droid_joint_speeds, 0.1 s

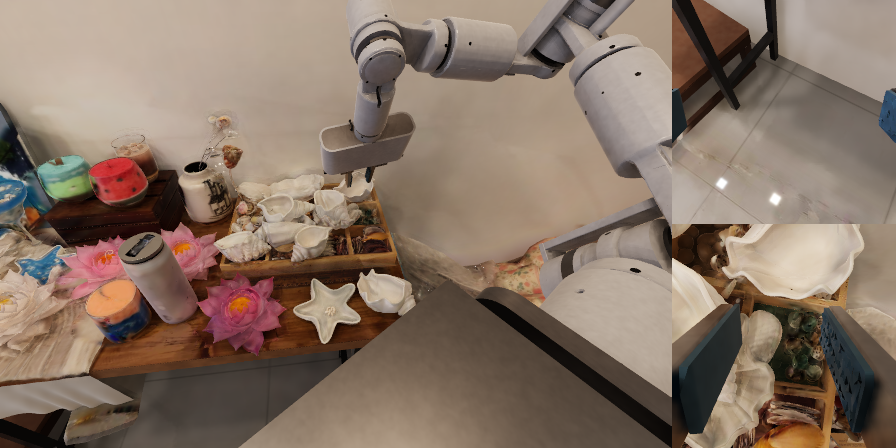R joints 27 57 -4 -99 83 102 84, 454 -417 148, 41 -30 -86, -41 -90 12, 37. L joints -80 -90 106 -99 20 44 -23, 515 405 -263, 74 0 -67, -1 -100 0, 94. Torso joints 255. Base. Head -38 42. Camera 44 -35 510, 59 -46 -67, -61 -79 0

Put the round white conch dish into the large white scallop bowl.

[0.02, 0.13, 0.04, -0.05, 0.05, -0.07, -0.25, 0.63, 0.00, 0.00, 0.00, 0.00, 0.00, 0.00, 0.00, 0.00, 0.000, 0.000, 0.000, 0.00, 0.00, 0.00]
